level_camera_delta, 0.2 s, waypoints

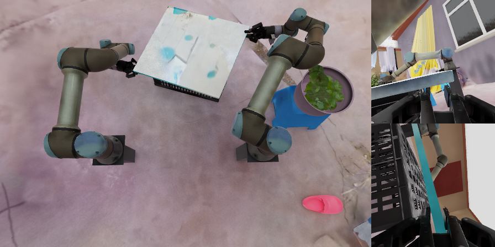R 381 1089 879, -100 -1 -7, 0 -97 25, 25. L -301 1165 662, 88 -29 -39, -33 23 -92, 29. Camera 1465, 0 97 25, 100 0 0

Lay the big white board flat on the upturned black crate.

R502502500502500501475 L500500500500500500501
